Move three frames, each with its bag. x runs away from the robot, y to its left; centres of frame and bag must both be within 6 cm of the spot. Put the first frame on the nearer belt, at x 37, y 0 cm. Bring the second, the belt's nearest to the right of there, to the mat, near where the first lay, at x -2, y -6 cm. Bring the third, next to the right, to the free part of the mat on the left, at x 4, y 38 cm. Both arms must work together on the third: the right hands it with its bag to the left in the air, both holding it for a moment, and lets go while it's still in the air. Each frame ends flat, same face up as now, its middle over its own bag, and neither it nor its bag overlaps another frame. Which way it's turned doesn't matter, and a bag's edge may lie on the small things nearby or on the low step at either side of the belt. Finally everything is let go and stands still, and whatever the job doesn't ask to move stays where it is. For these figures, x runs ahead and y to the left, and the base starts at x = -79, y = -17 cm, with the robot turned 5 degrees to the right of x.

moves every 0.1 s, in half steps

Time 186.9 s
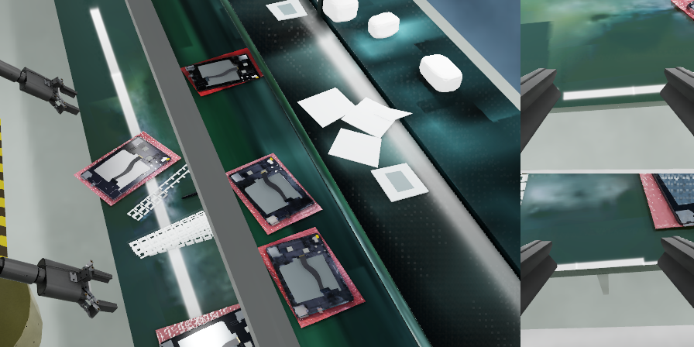C546 R406853481571567521529500404080e277795440 L345856675570569520527501404078e215796643 E500547

L500498500502500501500e499500504 B500500501
R496500505 L502490507508502500500e498498514
R496500505 L503484509518506501500e494498525
R497500503 L505478510525510501500e493496538
L507470504530512499500e490492547
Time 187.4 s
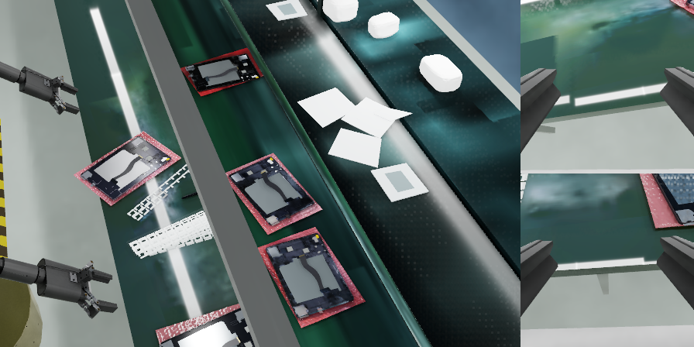C546 R406853481571567521529500404079e277795440 L345853675570566525521515403078e214795650 E500547

L507462496535514496500e488490553
L508456486537518495500e490488555
L508454473536520490500e491484558
L504452457533524487500e489482557
L498454445531526486500e490482553
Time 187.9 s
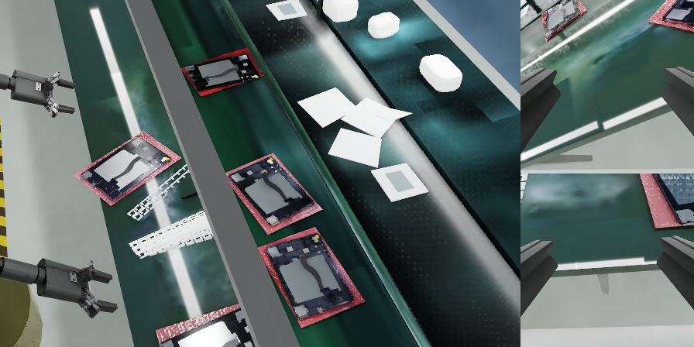C546 R406853481571567521529500404079e277795440 L346843666581551529505544410078e211791664 E500547

L492458437525524487500e494482548
L489462434519522487500e496482543
L486470442514520488500e496484534
L489476455511516491500e496486526
L493484475506510493500e497492516
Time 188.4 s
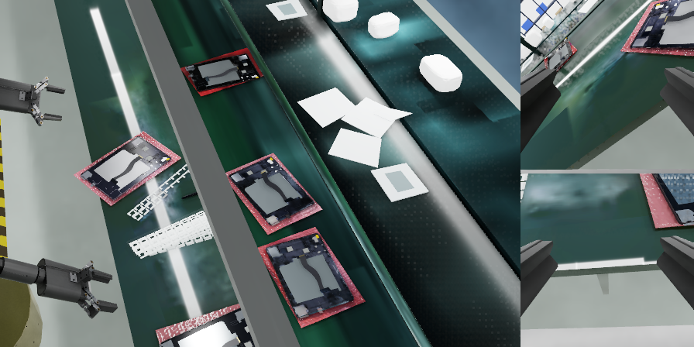C546 R406853481571567521529500404079e277795440 L342836650590540520493556417078e209787674 E500547

L500490494e498496506
L504492501
L503492503
L503494503
L503494503
L503494503
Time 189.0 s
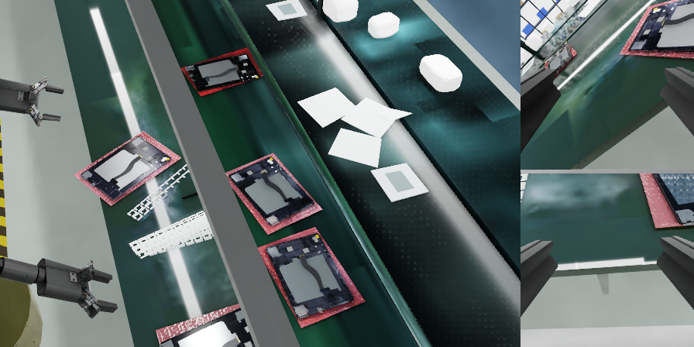C546 R406853481571567521529500404079e277796441 L342836650590539519493556418078e209787674 E500547

L502496501
hold
R497486518501500496500 L498492491507504498500
R494470534502500494500 L498482480514510496500
R487446565503498489500 L497468461526518491491
R481424590507496483500 L495456446536524486491e483502493
R478416602508496481500 L493452439540528485488e481500494
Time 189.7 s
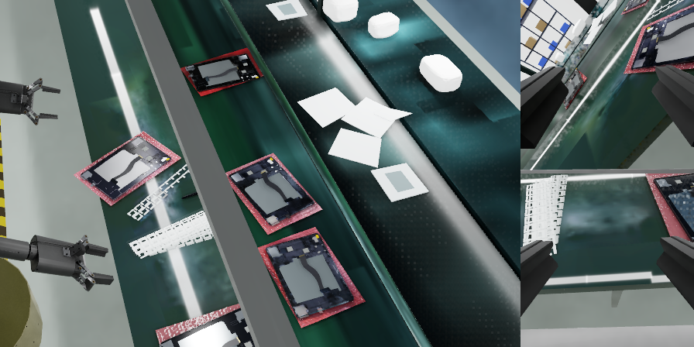C546 R403839497577558525531500405079e270796450 L342827641595527512488574434068e207787675 E500547

R479412604506498479500 L492452437542528486495
R478412606508498480500 L492450437542528486491
R477412604508498481500 L492450437540530485494
R479410604508498481500 L494448438540530485490e488494507
R479410604508498480500 L494448438542528486495e483496501
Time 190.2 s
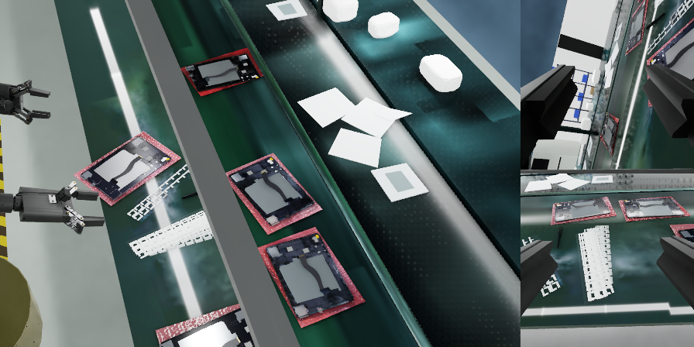C546 R397815526586541530533500406079e259791471 L340814623599512493486595473054e206785678 E500547

R478414602508496481500 L491454439539526487490
R479416598508496481500e476470558 L493454441538528486494
R487438571504498487500 L496464457526520489494
R491460545502500492500 L497478474519512493500e487502494
R496482520 L498488487509506497500e483504488
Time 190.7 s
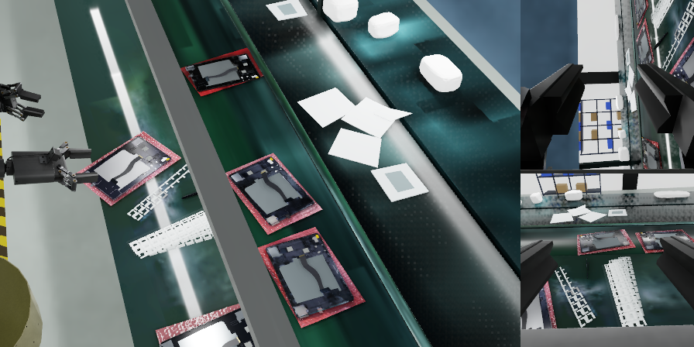C546 R393798545590528533535501406079e252784484 L338805612597507477493600501044e206783680 E500547

R499498504e507506490
Re508510486
hold
hold
R500512500e501516496 L500514500e500514500
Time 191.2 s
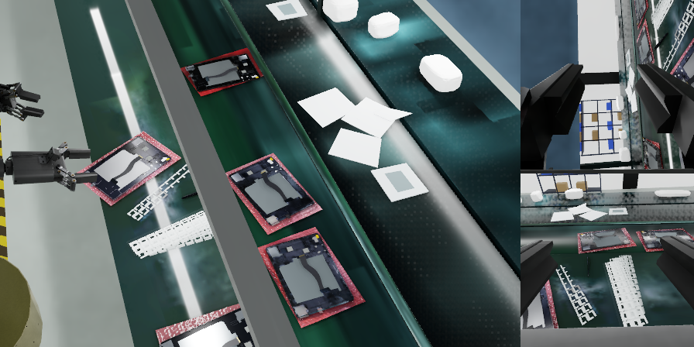C546 R393799545590529533535501406079e253786483 L338805611597507476493600502044e205784680 E500547

R500528500e503530497 L500528500e500528500
R500536500e501536498 L500534500e500536500
R500534500e501536498 L502536501e500536500
R500534500e501536498 L500536500e500534500
R500536500e501536498 L500534500e500534500
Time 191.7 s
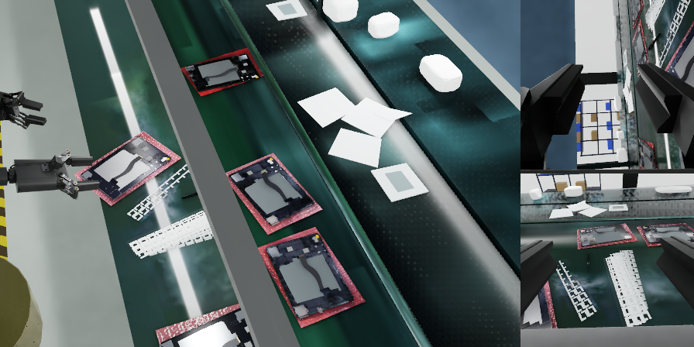C546 R393807545590529533534501406079e253794483 L338813611597507476493600502044e205792680 E500547

R500536500e500536500 L500534500e500534500
R500536500e500536500 L500534500e500536500
R500536500e500536500 L500534500e500536500
R500534500e500534500 L500536500e500534500
R500534500e501534498 L500536500e500534500
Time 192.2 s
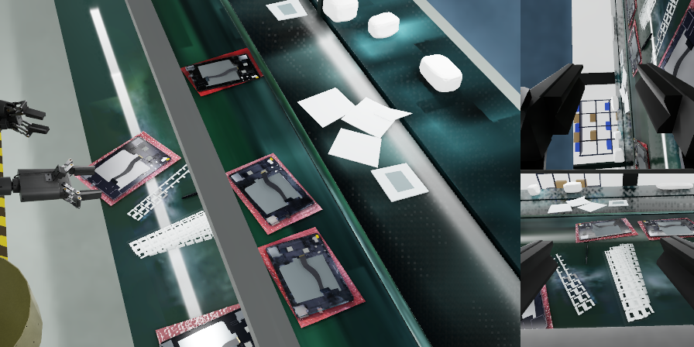C546 R393816545590528533534501406079e253803483 L338822611597507476493600502044e205801680 E500547

R501534498e501536498 L500534500e500536500
R500536500e501536498 L500534500e500536500
R500536500e501536498 L502536501e500536500
R500534500e500536500 L502534501e500534500
R500536500e500536500 L500534500e500534500
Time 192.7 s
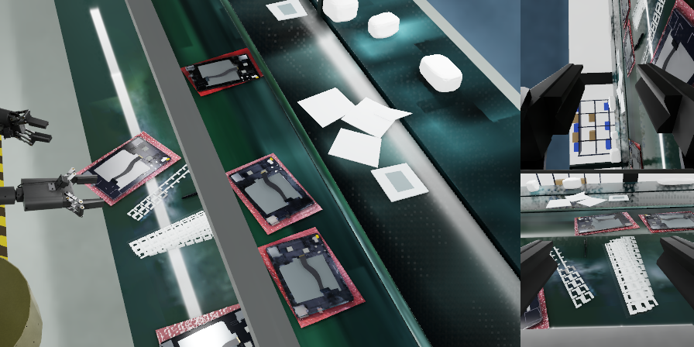C546 R393825545590528533534501406079e253811483 L338831611597507476494600502044e205810680 E500547

R500536500e500536500 L500534500e500534500
R500534500e501536498 L500534500e500534500
R500534500e501536498 L500536500e500534500
R500536500e500536500 L500536500e500536500
R500536500e500536500 L500534500e500536500
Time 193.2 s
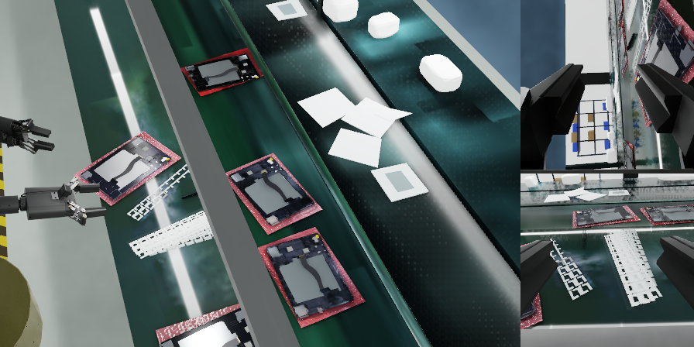C546 R393833545590528533534501406079e253820483 L338839611597507476493600502044e205818680 E500547

R500536500e501536498 L500534500e500534500
R500534500e501536498 L500534500e500534500
R500534500e500536500 L500536500e500536500
R501536498e500536500 L500536500e500536500
R500536500e501536498 L500534500e500534500
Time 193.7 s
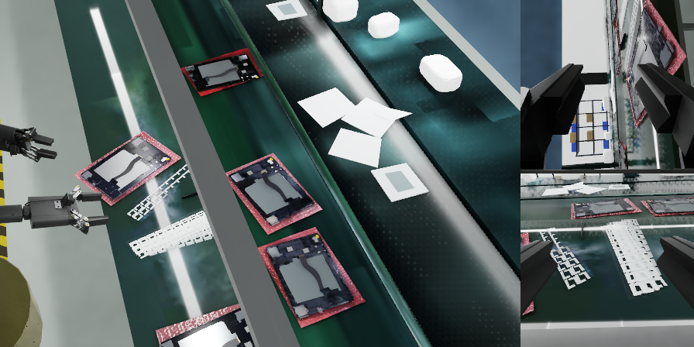C546 R393842545590528533534501406079e253829483 L338848611597507476493600502044e205827680 E500547

R500536500e501536498 L500534500e500534500
R500536500e498536499 L500534500e500534500
R500534500e500536500 L500536500e500536500
R500534500e501536498 L500536500e500534500
R500536500e501536498 L500534500e500534500
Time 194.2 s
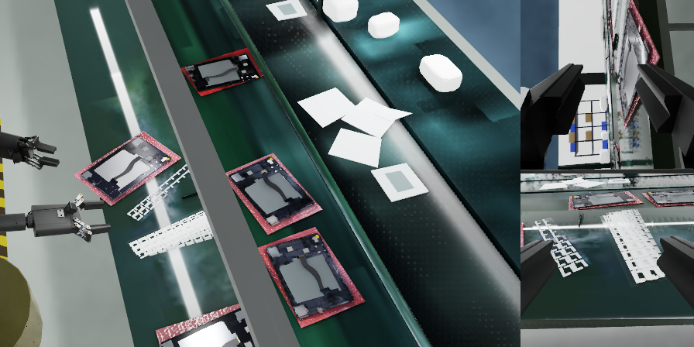C546 R393851545590528533534501406079e253837483 L338857611597507476493600502044e205835680 E500547

R500524500e498524499 L500522500e500522500
R500510500e500512500 L500512500e500512500
R500506500e500508500 L500506500e500508500
R500506500e500510500 L500504500e499508502
R500504500e499510502 L500506500e499510502
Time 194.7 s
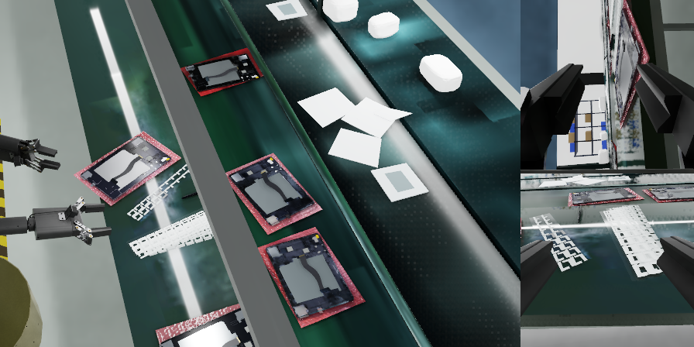C546 R393854545590528533534501406079e253839483 L338859611597507476493600502044e205838680 E500547

R501506498e499512502 L500506500e501512502
R501506498e499514502 L500504500e501514504
R500508500e500510500 L500508500e500510500
R500506500e500508500 L500506500e500508500
R500506500e500508500 L500506500e499508502
